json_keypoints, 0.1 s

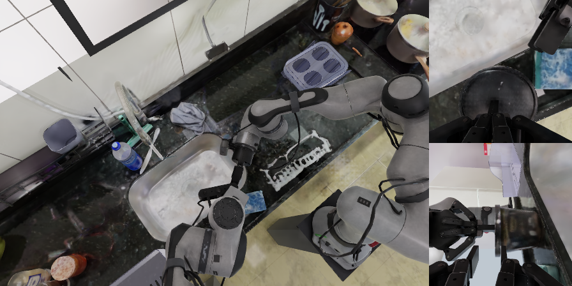R 317 -83 90, -56 83 -3, 1 -3 -100, 32. L 264 7 95, 0 2 -100, -44 -90 -2, 0. Camera 254 44 1027, 25 -19 -95, -61 -80 0
{"right": {"points": [384.5, -181.6, 93.4, 316.5, -81.9, 115.6, 317.2, -83.3, 63.7]}, "left": {"points": [263.3, 5.3, 215.0, 259.5, -1.9, 94.8, 268.2, 16.1, 95.2]}}

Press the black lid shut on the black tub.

{"right": {"points": [386.1, -184.0, 93.8, 318.1, -84.2, 115.6, 318.8, -85.7, 64.3]}, "left": {"points": [255.1, 10.2, 199.4, 250.4, 0.9, 79.4, 258.8, 19.0, 79.3]}}
